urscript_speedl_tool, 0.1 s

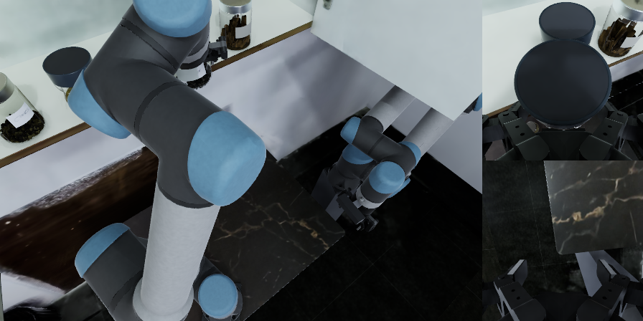R 379 912 352, -1 100 0, -49 0 87, 85. L -104 360 465, -13 77 63, 98 0 20, 81. Camera 1151, 0 84 54, 100 0 0

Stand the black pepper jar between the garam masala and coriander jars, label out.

speedl(in_tool([0.000, 0.000, 0.000, 0.00, 0.00, 0.00]), a=5) # right
rq_move(0) # right
speedl(in_tool([0.011, -0.054, 0.016, 0.16, 0.00, -0.19]), a=5) # left
rq_move(131) # left
